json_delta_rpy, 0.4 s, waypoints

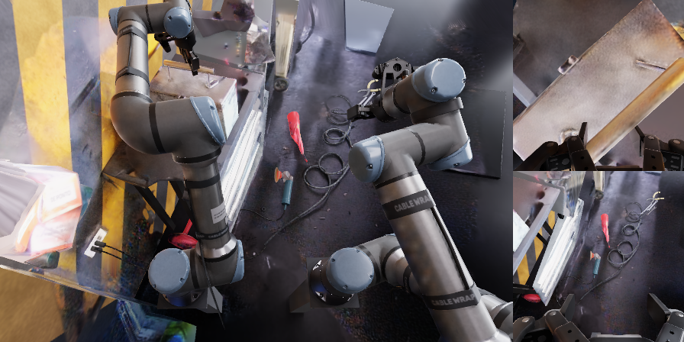R 377 -305 1285, 47 1 -88, 2 -100 0, 88. L 746 260 1139, -1 0 -100, 86 51 -1, 55. Camera -149 22 1900, 50 -2 -87, 0 -100 1

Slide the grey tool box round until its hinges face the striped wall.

{"left": {"position": {"x": 1.5, "y": 1.4, "z": 1.7}, "rotation": {"roll": 0.0, "pitch": 0.0, "yaw": 5.1}, "grip": 0.15}}
